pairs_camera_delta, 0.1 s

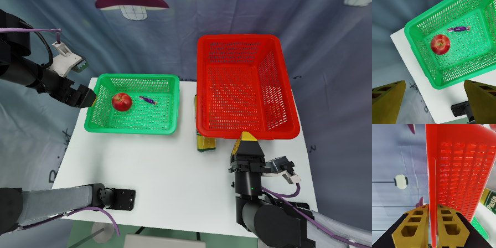R 149 33 374, 8 -94 34, 4 34 94, 8. L -333 -99 459, 9 8 99, 89 45 -11, 92. Camera 612, -3 -34 -94

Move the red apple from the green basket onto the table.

R: position x=+0 y=+0 z=+0 rotation rx=+0.0 ry=+0.1 rz=+0.0 grip=-8 | L: position x=+31 y=-9 z=+70 rotation rx=+0.3 ry=-4.9 rz=+24.0 grip=+1
